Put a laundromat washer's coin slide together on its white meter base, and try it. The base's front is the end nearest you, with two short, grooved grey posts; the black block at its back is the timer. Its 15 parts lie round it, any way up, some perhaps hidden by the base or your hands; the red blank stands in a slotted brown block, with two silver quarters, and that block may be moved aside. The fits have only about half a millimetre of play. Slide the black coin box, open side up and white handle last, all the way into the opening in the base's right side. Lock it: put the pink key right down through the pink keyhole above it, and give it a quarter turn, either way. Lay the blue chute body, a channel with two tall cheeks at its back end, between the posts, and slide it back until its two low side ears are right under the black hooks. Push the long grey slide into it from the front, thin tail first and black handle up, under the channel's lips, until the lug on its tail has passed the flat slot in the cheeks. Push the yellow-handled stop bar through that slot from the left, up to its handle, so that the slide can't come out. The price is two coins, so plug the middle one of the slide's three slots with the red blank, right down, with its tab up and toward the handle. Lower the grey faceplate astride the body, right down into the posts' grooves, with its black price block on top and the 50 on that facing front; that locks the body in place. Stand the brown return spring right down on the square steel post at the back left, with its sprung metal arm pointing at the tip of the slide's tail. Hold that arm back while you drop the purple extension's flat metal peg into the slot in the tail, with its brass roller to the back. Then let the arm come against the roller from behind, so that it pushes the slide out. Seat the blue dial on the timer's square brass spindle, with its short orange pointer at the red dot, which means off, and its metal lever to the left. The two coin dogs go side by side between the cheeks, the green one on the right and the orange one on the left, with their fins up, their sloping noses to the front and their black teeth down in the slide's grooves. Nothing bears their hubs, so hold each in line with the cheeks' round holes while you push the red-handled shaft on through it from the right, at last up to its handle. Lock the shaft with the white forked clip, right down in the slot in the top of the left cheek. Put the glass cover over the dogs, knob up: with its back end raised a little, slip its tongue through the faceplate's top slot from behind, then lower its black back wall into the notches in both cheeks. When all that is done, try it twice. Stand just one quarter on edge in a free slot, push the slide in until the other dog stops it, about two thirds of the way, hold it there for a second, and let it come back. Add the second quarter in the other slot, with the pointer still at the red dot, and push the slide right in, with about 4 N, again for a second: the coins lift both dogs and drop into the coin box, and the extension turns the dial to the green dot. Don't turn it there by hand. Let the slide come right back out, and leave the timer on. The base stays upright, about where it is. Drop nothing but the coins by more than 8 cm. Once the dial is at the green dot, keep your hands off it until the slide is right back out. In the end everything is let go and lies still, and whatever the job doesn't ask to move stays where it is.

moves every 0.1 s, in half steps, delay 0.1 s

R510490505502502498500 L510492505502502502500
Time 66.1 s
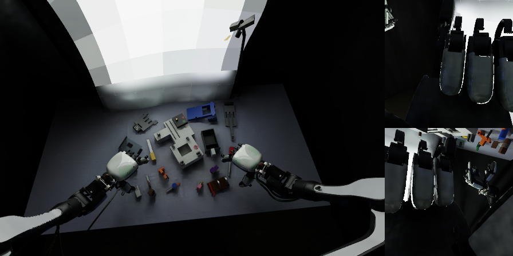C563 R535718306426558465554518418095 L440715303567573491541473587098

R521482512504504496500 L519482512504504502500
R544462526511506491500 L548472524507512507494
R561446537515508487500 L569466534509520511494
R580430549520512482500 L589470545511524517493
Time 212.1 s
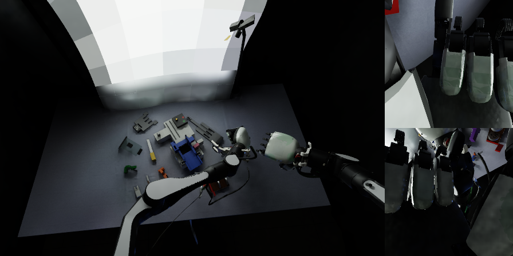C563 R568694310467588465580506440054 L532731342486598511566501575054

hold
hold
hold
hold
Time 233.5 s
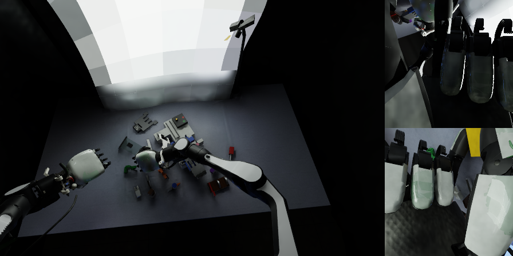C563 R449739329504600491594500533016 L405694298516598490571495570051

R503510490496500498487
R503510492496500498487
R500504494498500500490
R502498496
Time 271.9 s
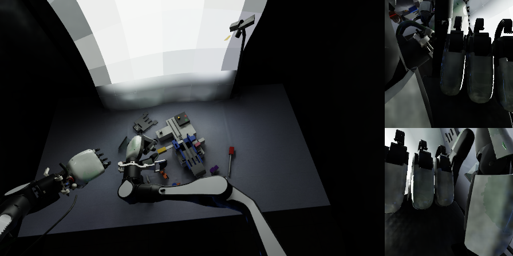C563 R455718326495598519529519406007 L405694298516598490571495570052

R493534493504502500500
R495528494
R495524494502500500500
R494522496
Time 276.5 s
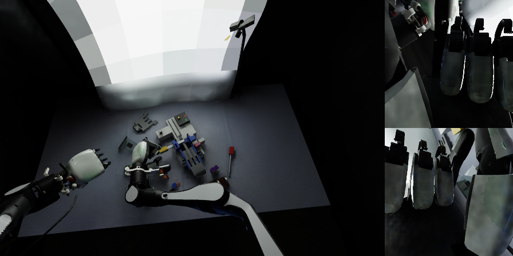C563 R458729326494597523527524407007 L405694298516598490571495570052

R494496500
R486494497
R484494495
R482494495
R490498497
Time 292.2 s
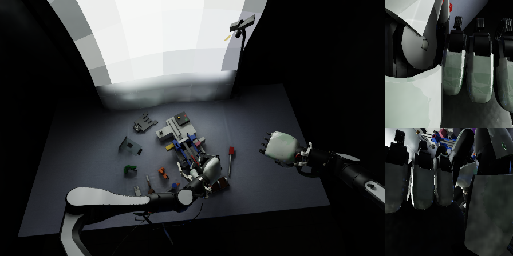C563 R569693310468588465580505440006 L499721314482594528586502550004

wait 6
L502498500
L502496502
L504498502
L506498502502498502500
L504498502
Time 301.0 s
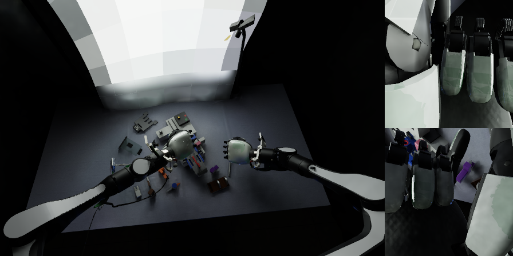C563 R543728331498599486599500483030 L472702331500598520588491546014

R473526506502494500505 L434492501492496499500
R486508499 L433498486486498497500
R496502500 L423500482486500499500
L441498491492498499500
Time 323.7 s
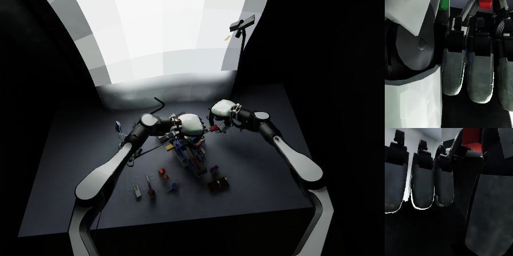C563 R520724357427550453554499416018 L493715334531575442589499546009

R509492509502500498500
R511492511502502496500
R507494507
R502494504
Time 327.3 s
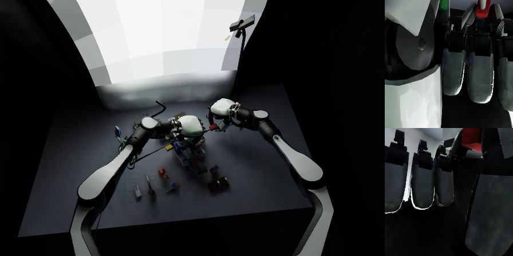C563 R520723358428551453554499416018 L493719335533576444588497548009

R490498495
R492500495
R492500495
R492500495
R492500495
R494500498
R494500498
R496500498
R496498498
R496500498
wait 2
R494500498
R492500497
R488502495
R483502493498498502500
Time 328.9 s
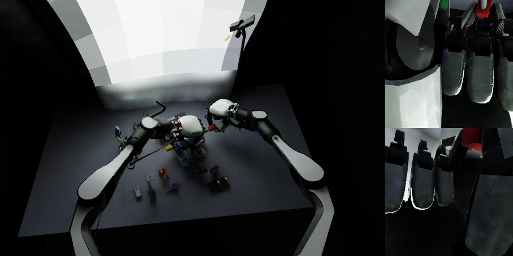C563 R519723358428552453554499416018 L493719335533576444588497548009

R479502490
R481502490
R481502490
R485502493
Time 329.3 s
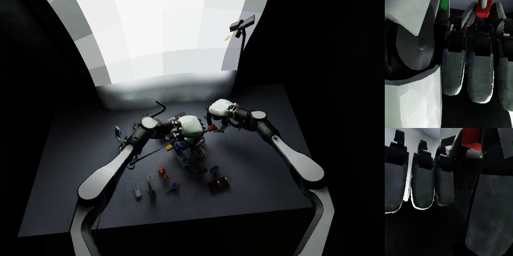C563 R516723356428551452555499417018 L493719335533576444588497548009

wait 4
R502500502
R498500500
R496500498
R492500495
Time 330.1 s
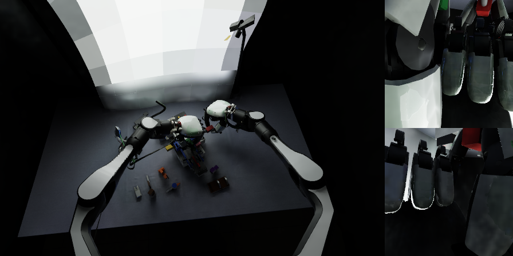C563 R515723356428550452555499417018 L493719335533576444588497548009

R490500495
R490500495
R490500495
R490500495
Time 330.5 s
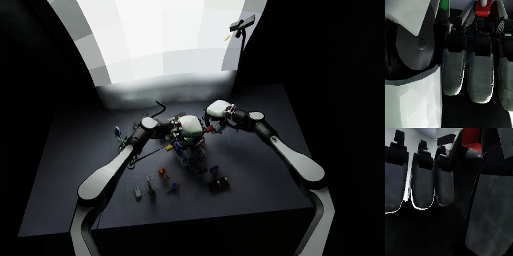C563 R515723356428551452555498416018 L493719335533576444588497548009

R490500497
R490500497
R490500497
R490500497
R492500497
R492502497
R492502497
R494500498
R494500498
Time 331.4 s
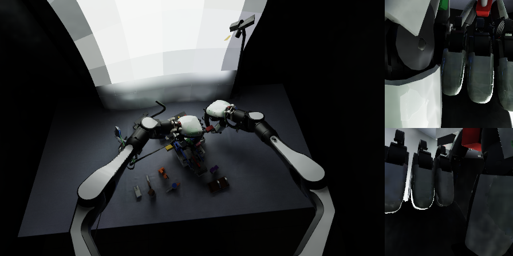C563 R515723356429551452555499416018 L493719335533576444588497548009

hold
R512500505
R512500505
R512498505
R514500505
R514504505
R516504505
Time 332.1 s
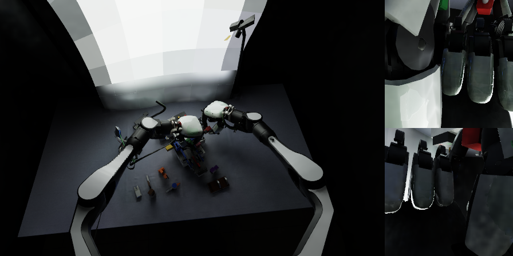C563 R513723355428550451556499417018 L493719334533576444588497548009

R518506503
R520506506
R523504508
R521504508
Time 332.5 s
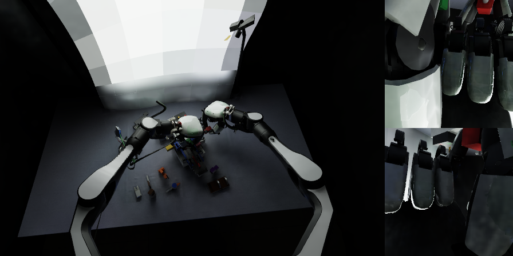C563 R513723355428549451556499417018 L493719334533576444588497548009

R519504508
R516504505
R514504505
R514504505
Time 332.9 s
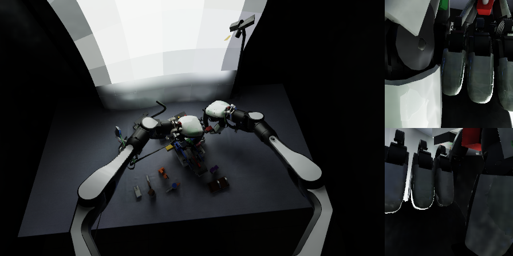C563 R514723355428549451556499417018 L493719334533576444588497548008

R514504505
R512504503
R508504503
R506502500
R506502500
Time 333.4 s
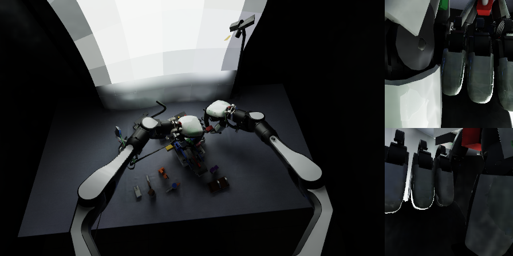C563 R515723356428549451556499417018 L493719334533576444588497548008

R504502500
hold
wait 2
L500500500500500500520
L500500500500500500520
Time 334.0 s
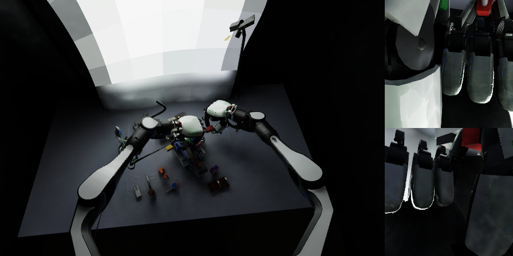C563 R515723356428549451555499417018 L493719334533576444588497548009

L500500500500500500514
L500500498500502500509
L500498500500502500507
L500500500500500500505
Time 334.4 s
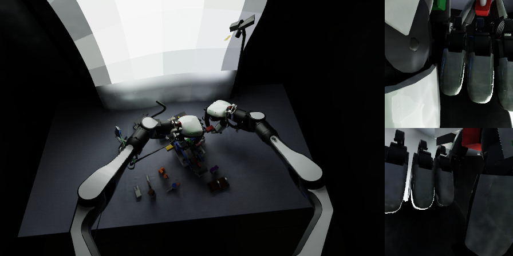C563 R515723356428549451555499417018 L493719335533576444588497548017

L502500498498500500505
hold
L500494500
L500490502
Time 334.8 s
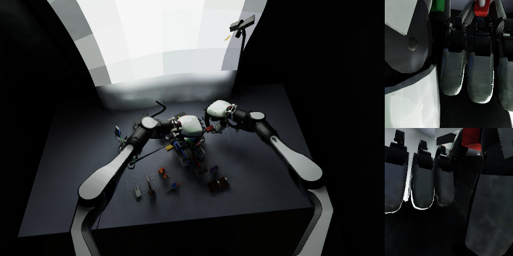C563 R515723356428549451555499417018 L493719335532576444588498548018

L498478504
L496470506
L493452509
L491438509
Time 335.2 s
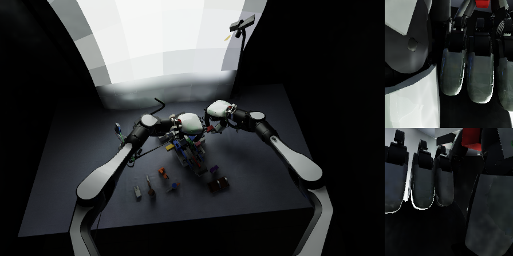C563 R515723356428549451555499417018 L493713336533576443588498548018

L493454507
L494482503
L494502498
L498504498
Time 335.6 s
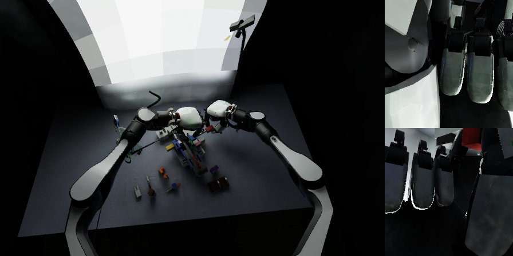C563 R515723356428549451555499417018 L492707337533576444588497548018

hold
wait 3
L516486495505502486505
L533470491510506473505
L551440486512504457506
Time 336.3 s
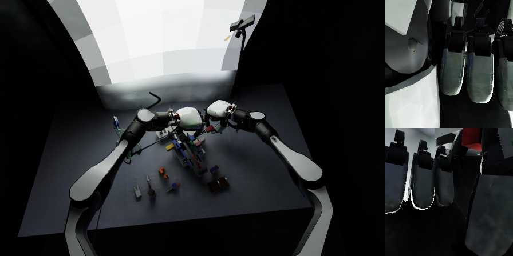C563 R515723356428549451555499417018 L495705337538576447588488545019

L559420489512502447505
L552402496515496441506
L546392502515490439506
L527388512511482439507
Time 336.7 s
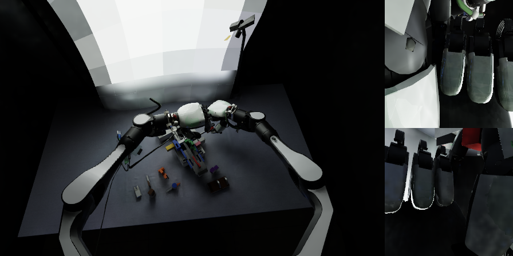C563 R515723356428549451555499417018 L505690336561565455579455542020

L514386521509476439507
L491394533507466442508
L475400540503460444507
L454420548494454449507
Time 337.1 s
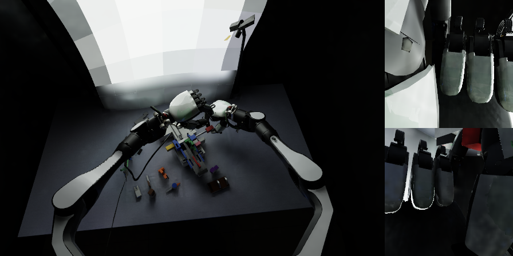C563 R515723356428549451555499417018 L506666343592535480540423549024

L439434555490448455506
L425462556483446462507
L415480553477446466507
L410512547468446473507
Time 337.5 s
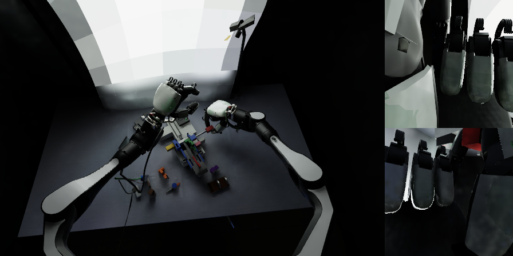C563 R515723356428549451555499417018 L494657354599512511503421561027

L407532538464446477507
L412556523459452483507
L417570513455456486506
L424584498452460492505
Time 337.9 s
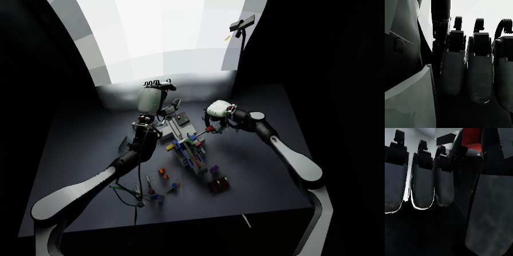C563 R515723356428549451555499417018 L474667362587509548466442574030

L431590486450464496505
L442596469450472498505
L451596458450476498500
L460596445448480500500
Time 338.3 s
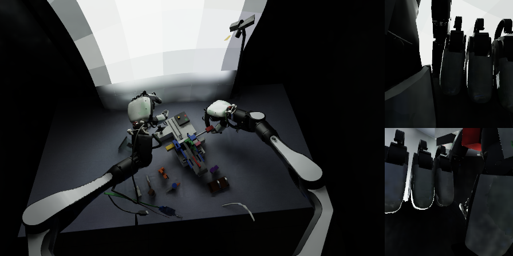C563 R515723356428549451555499417018 L463684359576525559450464579031

L467594437448482500500
L476588428450488502500
L481586420450490502500
L489578411452494500500
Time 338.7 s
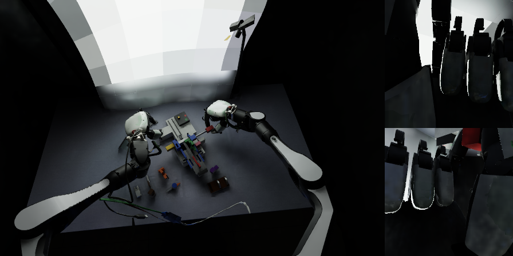C563 R516723356428549451555499417018 L456702346569548554442491581031

L494574405452496500500
L498566400450498500500
L501560396452500500500
L507550392452504498500
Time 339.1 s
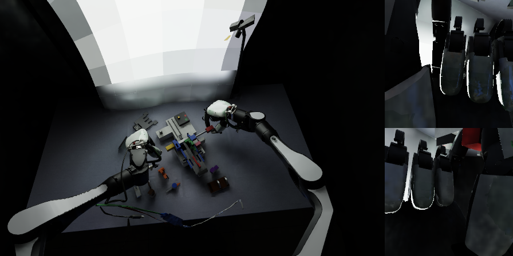C563 R516723356428549451555499417018 L455718325567567534440521577031

L507546388452506498500
L506526432472502498500
L504508476490498497500
hold
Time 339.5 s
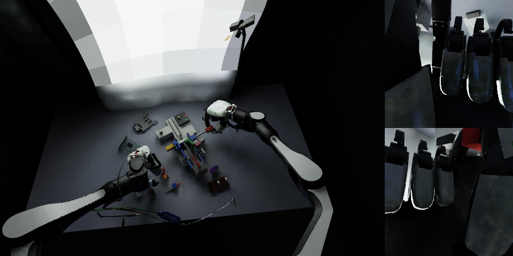C563 R516723356428549451555499417018 L456725310567572517442537573031

hold
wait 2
L506510500
L512520501502502500500
L518534498
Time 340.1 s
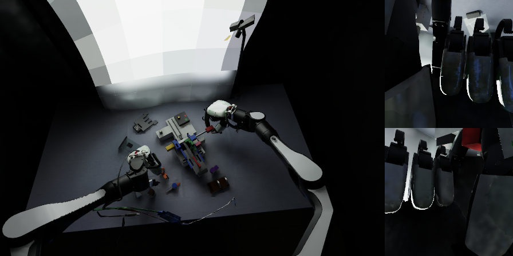C563 R516723356428549451555499417018 L456726311568571518441537572031

L523544492
L521540492
L519532492
L512516497500502498467
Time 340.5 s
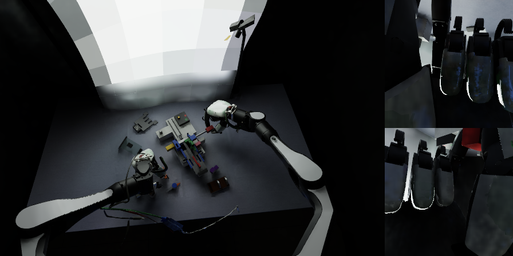C563 R516723356428549451555499417018 L459733310567572518442536573031

L506508497500502500467
L500504500500502500481
L500504498500502500486
L500504498498502500486
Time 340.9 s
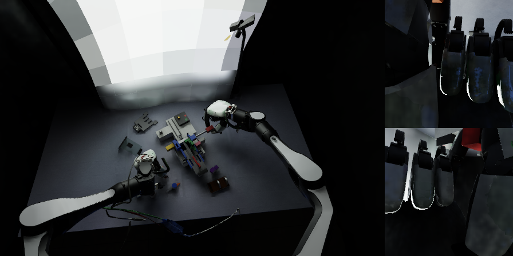C563 R516723356428549451555499417018 L460733310568571518443537573018

L498504498498500502486
L498498500
L500494498
L500482498
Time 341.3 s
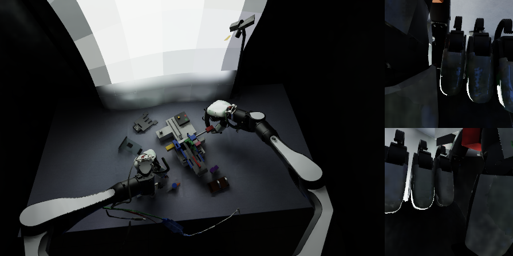C563 R516723356428549451555499417018 L460733310568571517443537573018

L502472500
L502452502
L502438502
L502456502
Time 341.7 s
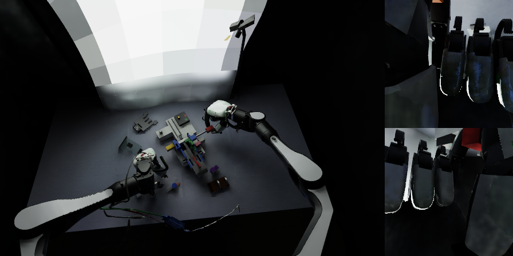C563 R516723356428549451555499417018 L460726309567572516443537573018

L500482502
L498498498
hold
hold
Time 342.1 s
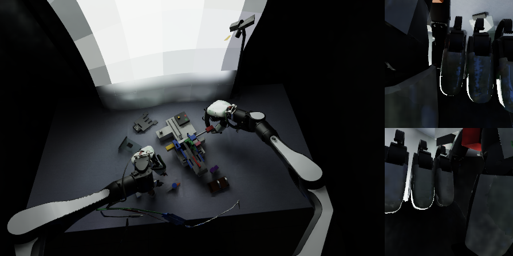C563 R516723356428549451555499417018 L459724310568572517442537573018

L502496498
L502498498
hold
hold
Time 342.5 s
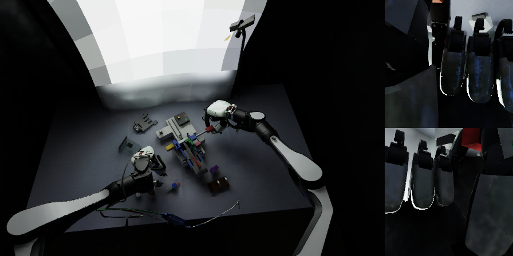C563 R516723356428549451555499417018 L460724309568572517442537573018

hold
L513480509506502500490
L527460518510506503490
L543436534515510507490
L555422543519510510490
L560434547519508510490
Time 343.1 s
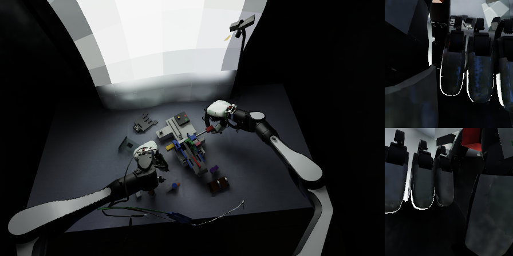C563 R516723356428549451555499417018 L464715314566573520444529577018

L560454547519508512490
L554468545517508511490
L553488543517508511490
L549502538515508509490
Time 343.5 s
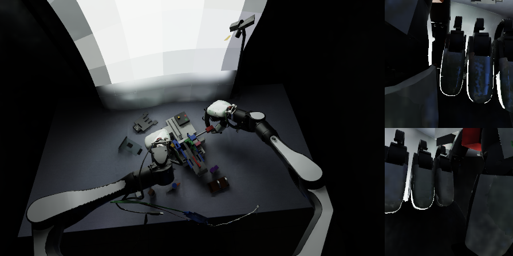C563 R516723356428549451555499417018 L475705324561575527447513584018

L546512530511508509490
L536512523509506507490
L523506514506504504490
L515510509504502502490
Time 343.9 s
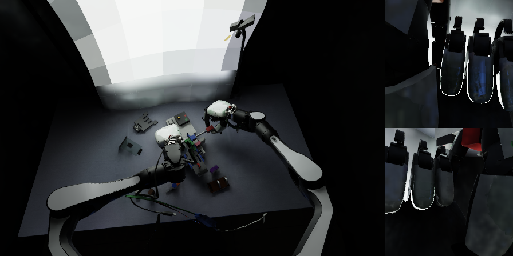C563 R516723356428549451555499417018 L481707328559576529450506586018

L513512509504502502490
L509514511
L511512509504502502490
L511512509
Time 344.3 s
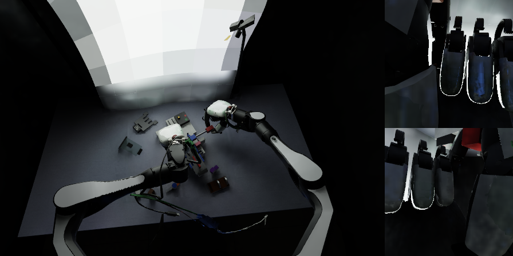C563 R516723356428549451555499417018 L483709330557576530450503587018

L511512507504502502490
L511512507
L509508507504502500490
L506504504
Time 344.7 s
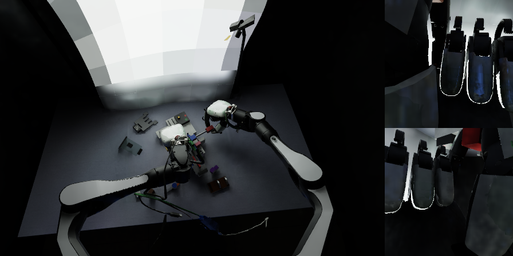C563 R516723356428549451555499417018 L485712331557576531451501587018

hold
hold
hold
L502502500
hold
